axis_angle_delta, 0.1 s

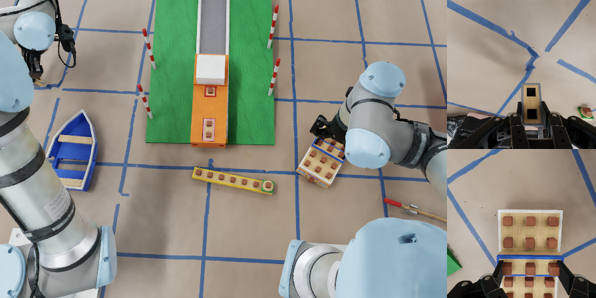R 365 -325 67, -3 2 -100, -50 -86 0, 78. L 548 536 77, -25 45 -86, -87 -49 0, 32. Camera -4 -44 900, 39 1 -92, 5 -100 1

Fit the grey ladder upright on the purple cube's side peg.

right position: -0.2 0.0 -0.2; rotation: 0.09 0.99 -0.13 0.5; gripper: 3.8
left position: 0.4 -0.6 0.2; rotation: 0.62 0.38 0.69 10.8; gripper: 0.0
